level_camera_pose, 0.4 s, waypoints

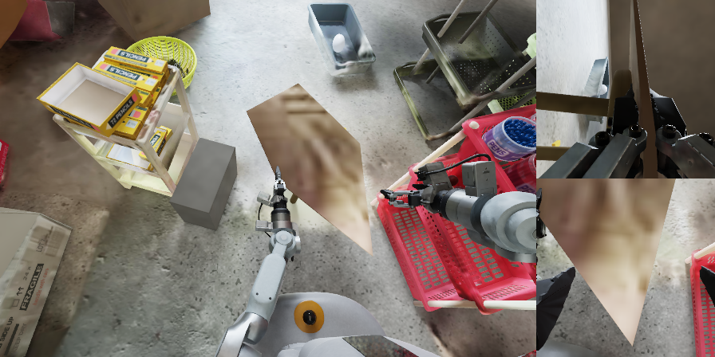R 395 623 275, -12 83 54, 98 1 20, 92. L 107 899 465, -3 1 100, 1 -100 2, 8. Camera 1198, 7 90 42, 100 -8 0
R599656319488583554598501520092 L527725366497501600501400502008

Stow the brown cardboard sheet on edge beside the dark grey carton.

L515687371513518597533406513000
